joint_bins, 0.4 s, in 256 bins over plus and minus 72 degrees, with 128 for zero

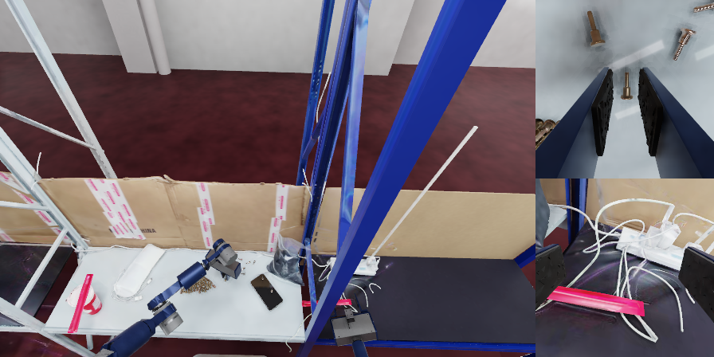R joints -138 69 119 -144 33 34 -15, 388 -400 127, 93 -1 -37, 10 -96 27, 86. L joints -137 -108 137 -45 -22 89 -21, 529 119 28, 4 -1 -100, -42 -91 -1, 18. Camera -43 -56 1281, 70 -1 -71, 1 -100 2

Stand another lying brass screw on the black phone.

128 128 128 128 128 128 128 255 128 127 127 132 128 124 130 52
